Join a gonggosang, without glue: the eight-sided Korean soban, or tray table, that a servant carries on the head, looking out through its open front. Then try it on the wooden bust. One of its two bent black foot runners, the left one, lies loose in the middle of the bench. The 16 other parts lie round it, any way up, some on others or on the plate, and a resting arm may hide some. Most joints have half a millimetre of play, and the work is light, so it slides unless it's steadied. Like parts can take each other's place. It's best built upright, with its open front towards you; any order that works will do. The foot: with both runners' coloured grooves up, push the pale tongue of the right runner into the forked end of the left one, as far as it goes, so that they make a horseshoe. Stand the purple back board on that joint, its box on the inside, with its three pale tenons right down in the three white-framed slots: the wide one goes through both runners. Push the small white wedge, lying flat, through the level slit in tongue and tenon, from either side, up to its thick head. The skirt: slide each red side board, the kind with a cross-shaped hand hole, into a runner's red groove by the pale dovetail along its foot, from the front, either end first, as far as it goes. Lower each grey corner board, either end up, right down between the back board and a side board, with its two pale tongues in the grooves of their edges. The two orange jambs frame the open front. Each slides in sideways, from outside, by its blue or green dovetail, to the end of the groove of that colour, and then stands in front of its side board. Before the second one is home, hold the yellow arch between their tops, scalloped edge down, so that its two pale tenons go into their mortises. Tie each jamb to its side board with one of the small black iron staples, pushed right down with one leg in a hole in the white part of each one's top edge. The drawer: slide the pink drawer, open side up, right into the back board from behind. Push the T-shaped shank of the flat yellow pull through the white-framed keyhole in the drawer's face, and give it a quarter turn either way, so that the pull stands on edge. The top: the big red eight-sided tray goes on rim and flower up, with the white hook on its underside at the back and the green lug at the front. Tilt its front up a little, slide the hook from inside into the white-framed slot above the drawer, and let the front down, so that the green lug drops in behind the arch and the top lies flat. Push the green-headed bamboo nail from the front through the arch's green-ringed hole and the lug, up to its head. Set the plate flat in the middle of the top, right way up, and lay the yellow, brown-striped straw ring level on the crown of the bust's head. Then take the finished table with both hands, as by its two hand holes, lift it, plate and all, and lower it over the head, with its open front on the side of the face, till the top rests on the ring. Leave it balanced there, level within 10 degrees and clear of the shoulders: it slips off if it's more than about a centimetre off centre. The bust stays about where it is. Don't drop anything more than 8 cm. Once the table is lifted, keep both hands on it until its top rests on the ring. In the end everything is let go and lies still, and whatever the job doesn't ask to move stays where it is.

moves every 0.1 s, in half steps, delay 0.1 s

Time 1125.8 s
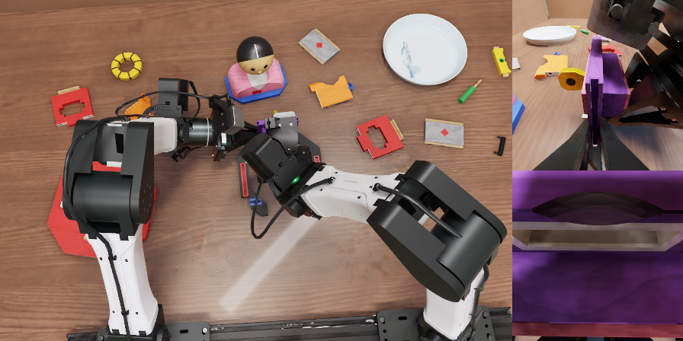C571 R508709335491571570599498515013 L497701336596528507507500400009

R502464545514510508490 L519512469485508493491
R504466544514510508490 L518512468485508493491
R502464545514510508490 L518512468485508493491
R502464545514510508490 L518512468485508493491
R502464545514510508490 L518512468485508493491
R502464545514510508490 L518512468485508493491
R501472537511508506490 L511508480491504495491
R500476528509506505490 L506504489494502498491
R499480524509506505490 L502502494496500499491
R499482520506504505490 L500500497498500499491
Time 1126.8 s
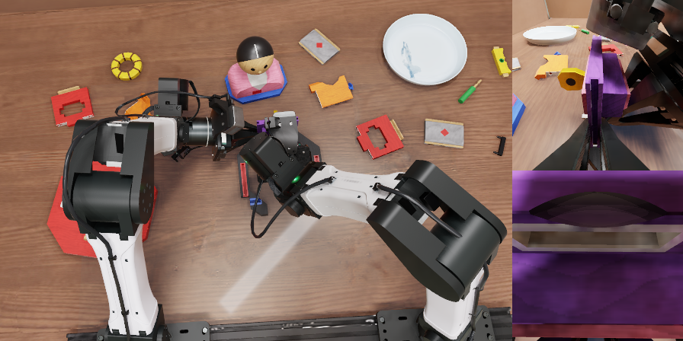C571 R508709335491571570599499515013 L497701336596528507507500400009

R500486516505504504490
R498490512503502502490
R499494507 L501502496
R499498502502500501490 L501502496
R498500499 L501502496
L501502496
L501502496
L501502496
L501502496
L501502496
L501502496
L501502496
L501502496
R500500500500500500514 L501502496
R500500500500500500509 L501502496
R500500500500500500506 L501502496
R499504494 L501502496
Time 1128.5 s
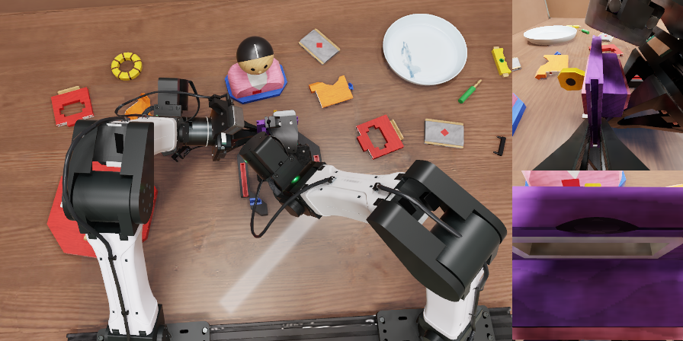C571 R508709336491570570599498514023 L497701336596528507507501400009

R499504494 L501502496
R498504496 L501502496
R498504496 L501502496
R505500484 L501502496
R511498470500502497500 L501502496
R512494466 L501500496
R516488467 L501502496
R513482464
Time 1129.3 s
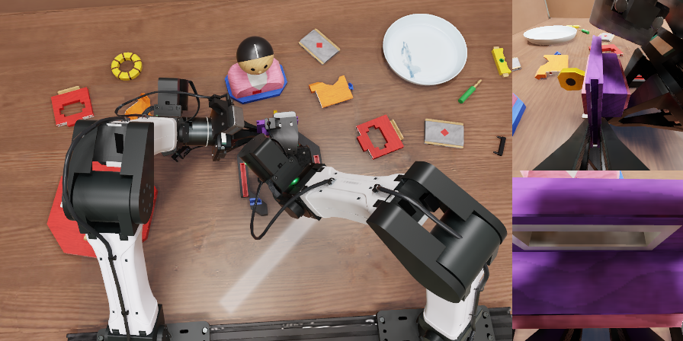C571 R508709335493570571599497513022 L497701336596528507507500400009

R513478462 L501500496
R515476456 L501500496
R515474453 L501502496
R536472445498508503540
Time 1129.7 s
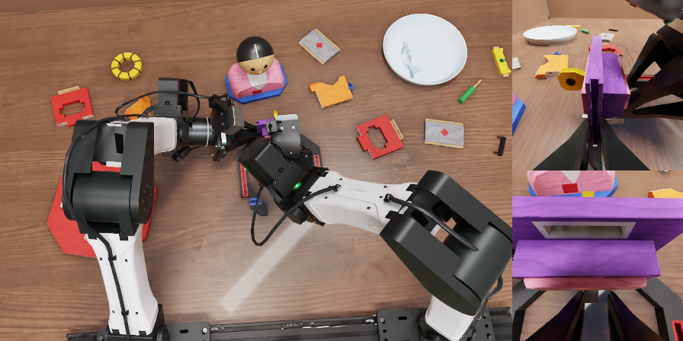C571 R509705332493570572599496513022 L497701336596528507507500400009

R558474436498516503540
R552484447498516503540
R556484452499522504532
R568486449499526504521
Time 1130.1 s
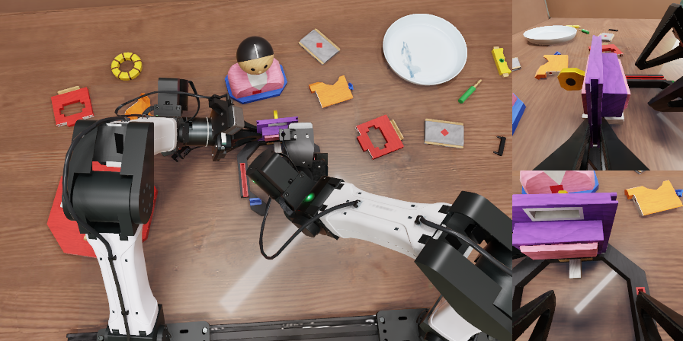C571 R515700325498570572600496507079 L497701336596528507507500400009

R582482442499530504506
R556484458501522506500
R560488466502524507500
R576492466500530503500
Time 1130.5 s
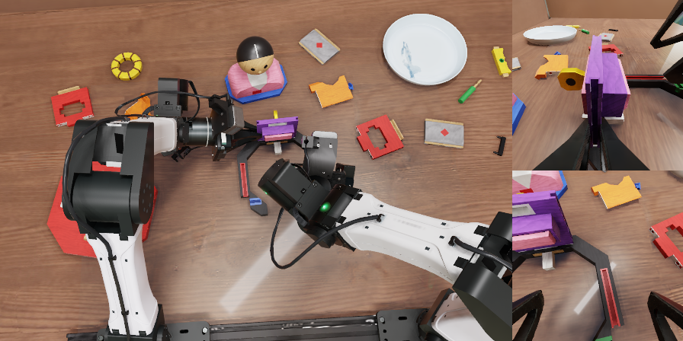C571 R524696320506569572600496496092 L497701336596528507507500400009

R594492462499536502500
R596486469502540507500
R601488473502544507500
R588494476503540505500
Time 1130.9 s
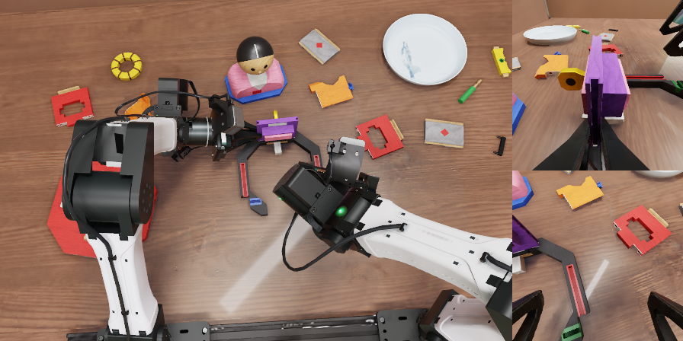C571 R536693315518569570598496479092 L497701336596528507507500400009

R576488491507542508500
R573480504507546511500
R576490514507552508500
R568496524507554508500
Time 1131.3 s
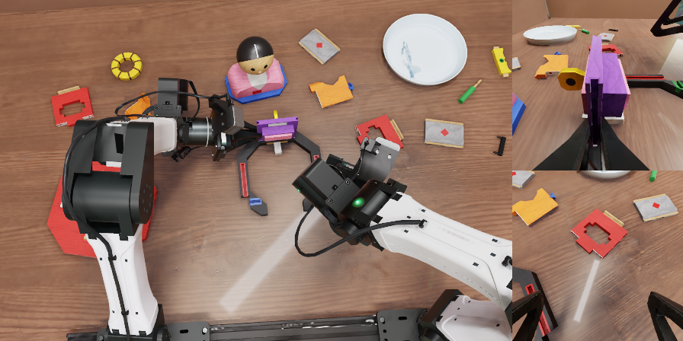C571 R549691315533569565590497457092 L497701336596528507507500400009

R555508534506554505500
R548518536502554504500
R530520546503554505500
R515522555506554505500
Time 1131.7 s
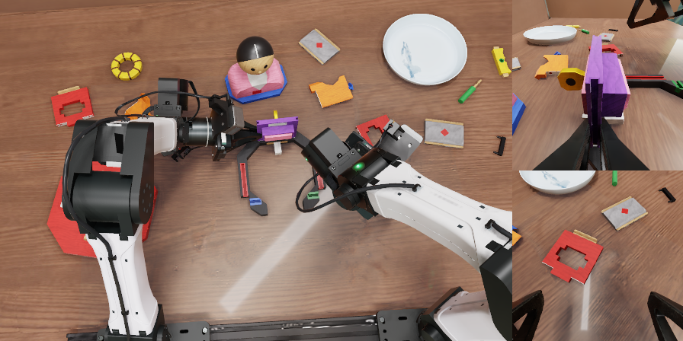C571 R557691321549569554575498434092 L497701336596528507507500400009

R495530557507550508500
R484534549507546508500
R482532539505540509500
R488522521505528509500
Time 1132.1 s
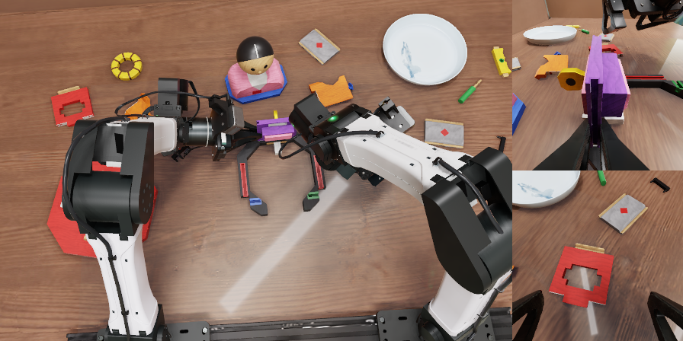C571 R556695331559569543559499419092 L497701336596528507507500400009

R489520514504524508500
R488518511501520506500
R486522512499520504500
R491524505498518503500
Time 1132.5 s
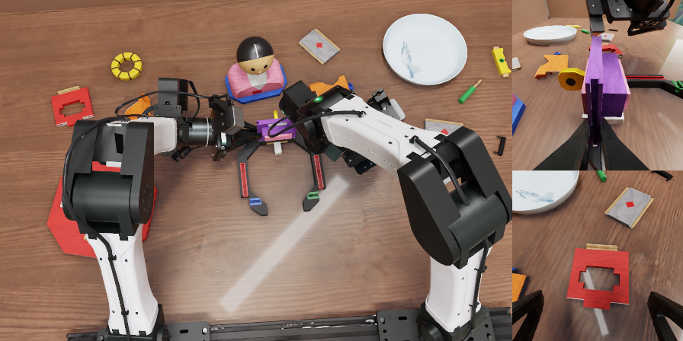C571 R553697337563568537548503413092 L497701336596528507507500400009

R492520504498516503500
R502518497496510502500
R512518492494508501500
R520518488492504497500
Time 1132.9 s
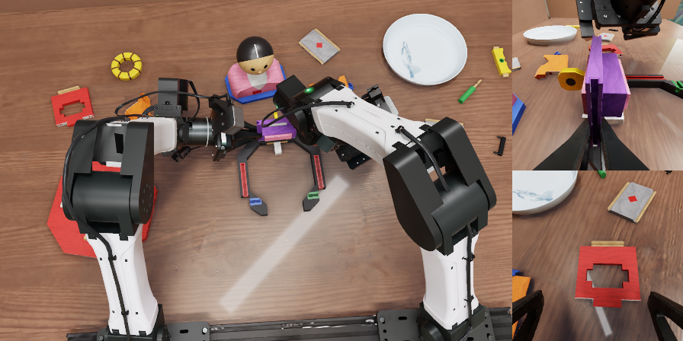C571 R551699339564568534544504410092 L497701336596528507507500400009

R518518487492504497500
R515518484491502495500
R511518483491502495500
R511518483491500495500
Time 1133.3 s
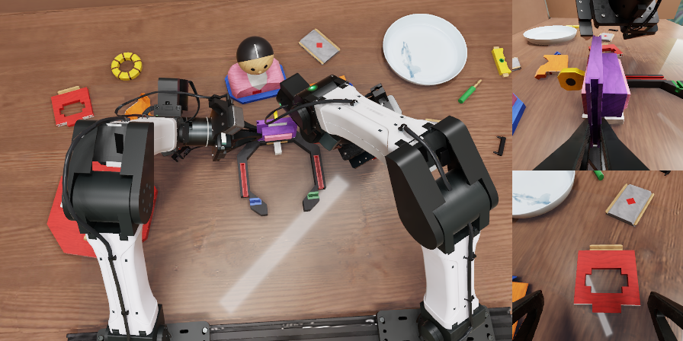C571 R553699340565568533543504410092 L497701336596528507507500400009

R510518485492500497500
R511516483492500497500
R511516483491500495500
R508514486492500497500
R505510491
R502506494
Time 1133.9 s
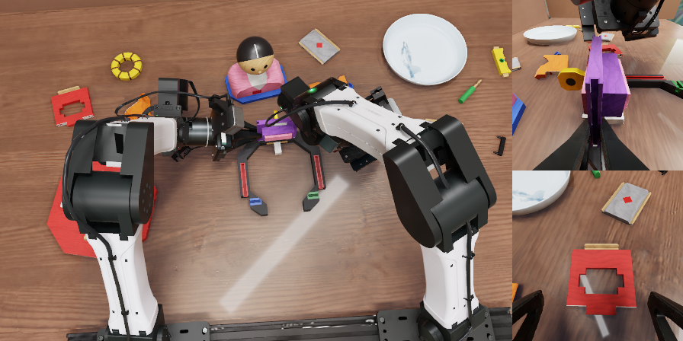C571 R553700338566568532543501409092 L497701336596528507507500400009

R501502496
hold
hold
hold
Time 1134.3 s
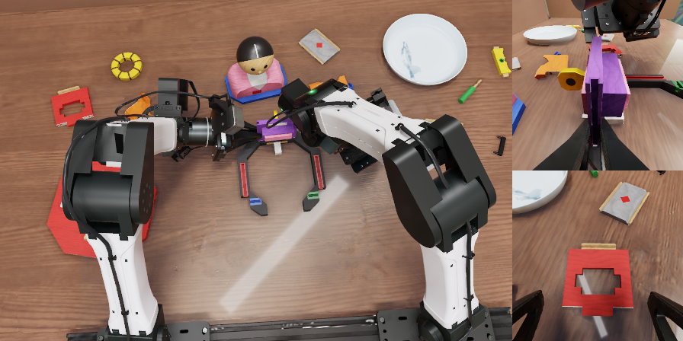C571 R554701338566568531543500409092 L497701336596528507507500400009

hold
R512514504
R522526507497500500500
R522524505
R521522506
R515522507
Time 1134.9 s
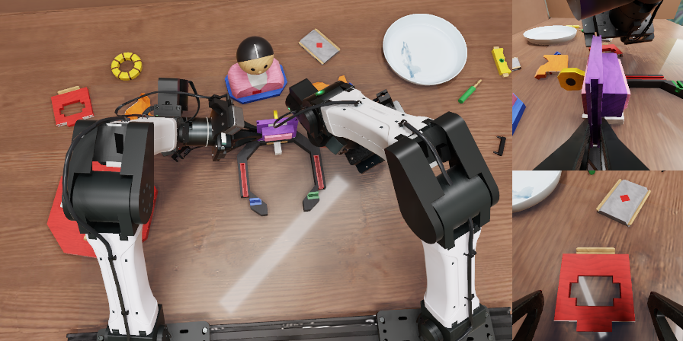C571 R557704338566569530542499409092 L497701336596528507507500400009

R515518507
R515516504
R513514506
R512514507
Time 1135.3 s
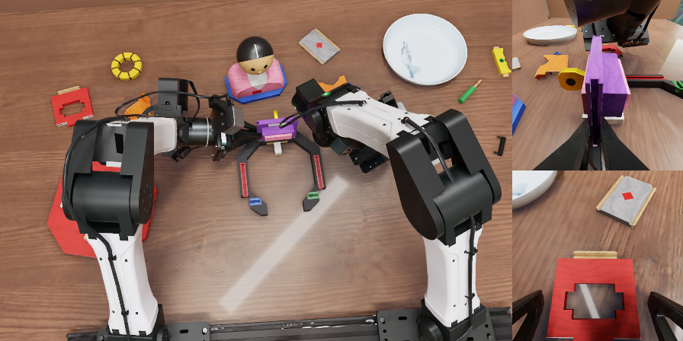C571 R560707339566569530542499409092 L497701336596528507507500400009

R509512505
R509510505
R512510504
R512508504
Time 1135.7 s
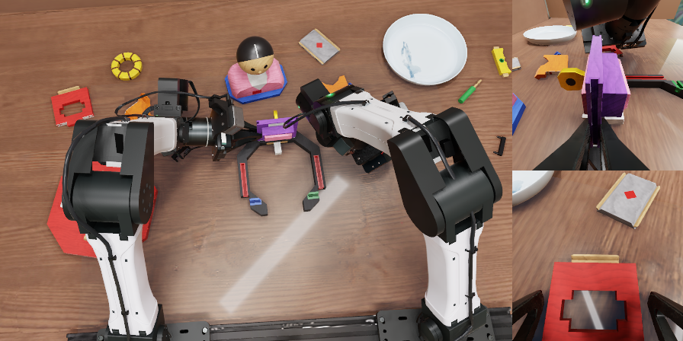C571 R561709340566569530542499409092 L497701336596528507507500400009

R508504503
hold
hold
hold
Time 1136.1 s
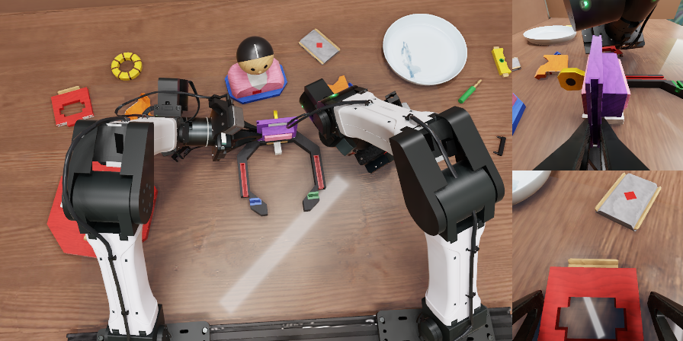C571 R562709340566569529542498409092 L497701336596528507507500400009

hold
hold
hold
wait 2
R500498503501500498460
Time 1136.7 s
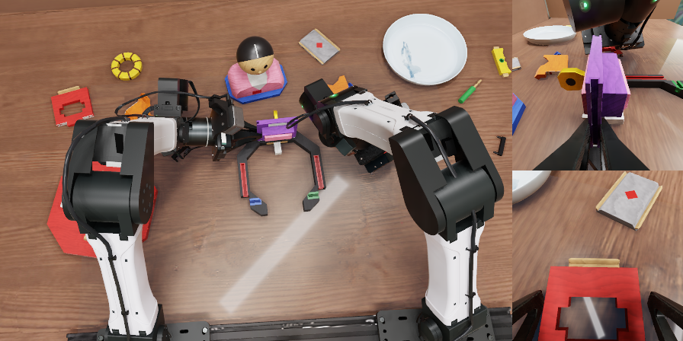C571 R562710340566569529542498409092 L497701336596528507507500400009

R502498501501502498460
R500498500501500498460
R499498502503502500460
R499498502500502500460
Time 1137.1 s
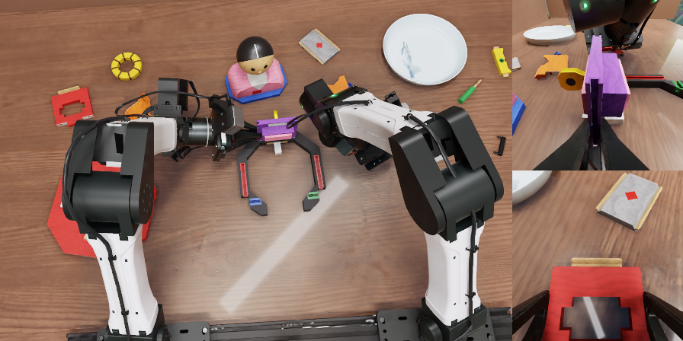C571 R563710340566569530542498409080 L497701336596528507507500400009

hold
hold
hold
hold
hold
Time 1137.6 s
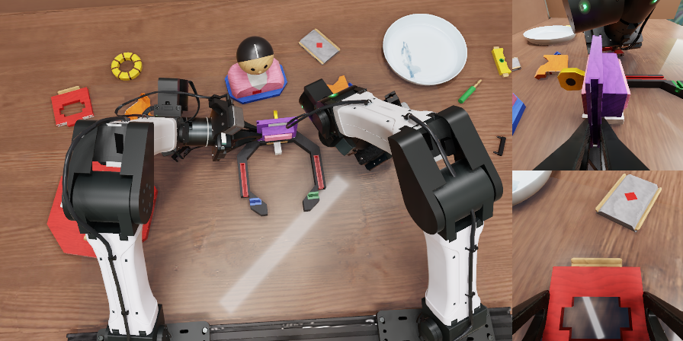C571 R563710340567569529542498409080 L497701336596528507507500400009

hold
hold
hold
hold
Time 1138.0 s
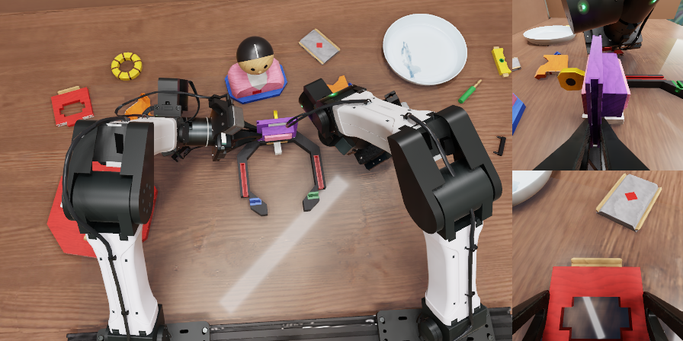C571 R562710341567569529542498409080 L497701336596528507507500400009

L501502496
R494470511508498503490
R488440521511500506490
R489424520511500506490
R491414518512500507490
R492436494503500518490
R490460474495500529490
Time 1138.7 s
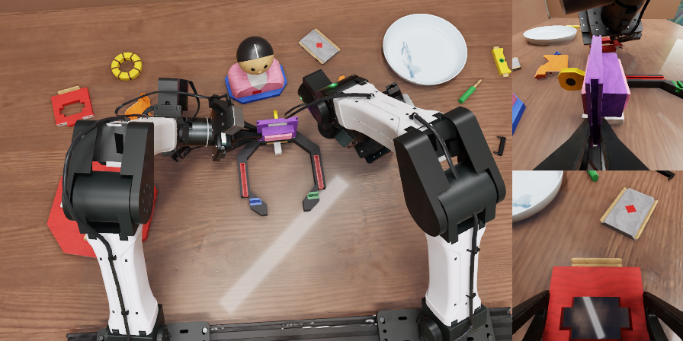C571 R562704342567569529542498409080 L497701336596528507507500400009

R484468462490502541490
R483470451485502547490
R478470444483502550490
R470470441483500553490
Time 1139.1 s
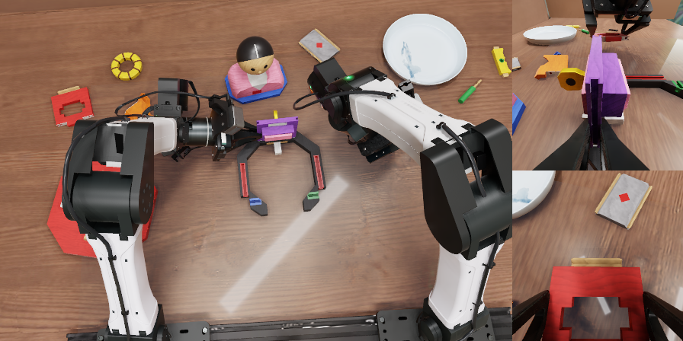C571 R559698339553581525538504408080 L497701336596528507507500400009

R465474434484502556490
R462476429485502557490
R459478426484502559490
R454478423484502559490
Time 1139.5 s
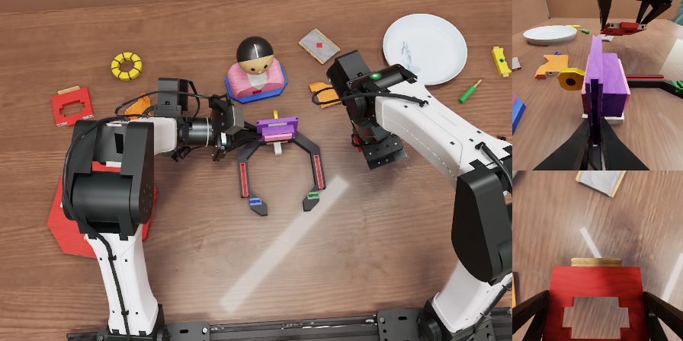C571 R556694331530593518533508406080 L497701336596528507507500400009

R450480425484500559490
R445482428487498558490
R445484428488498560490
R447486425486498560490
